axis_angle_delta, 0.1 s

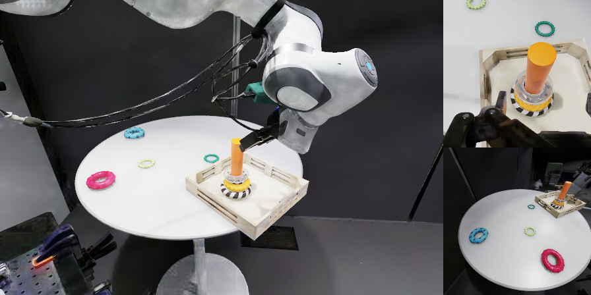R 658 -122 215, 10 70 -71, 99 -15 -1, 88. Camera 179 -482 529, 62 62 -48, 72 -70 1

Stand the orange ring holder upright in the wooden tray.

position: 0.0 0.1 0.0; rotation: 0.02 -0.99 -0.12 0.4; gripper: 8.8
